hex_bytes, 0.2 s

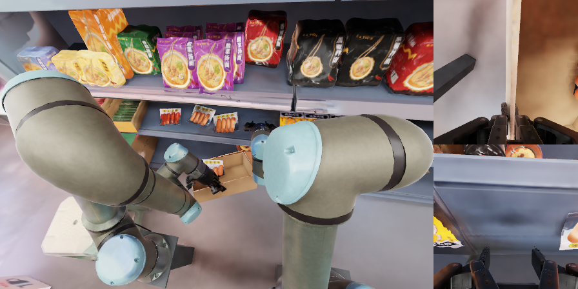R 150 686 537, 13 58 81, -99 1 15, 60. L -42 782 248, 51 84 -16, -24 32 92, 7. Camera 761, -7 85 53, 100 9 0

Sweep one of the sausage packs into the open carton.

80080080080080080052F9638169E06F89FB96CFFC
